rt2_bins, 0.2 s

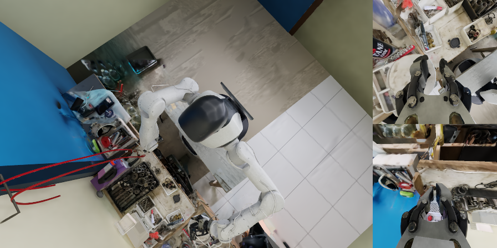R 445 -162 62, 27 -10 -96, -1 99 -11, 6. L 464 424 158, 56 -40 -72, -53 -85 6, 24. Camera 242 68 1453, -10 -13 -99, -79 61 0

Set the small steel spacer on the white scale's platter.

0 123 139 134 139 127 155 255 127 111 130 123 128 117 204
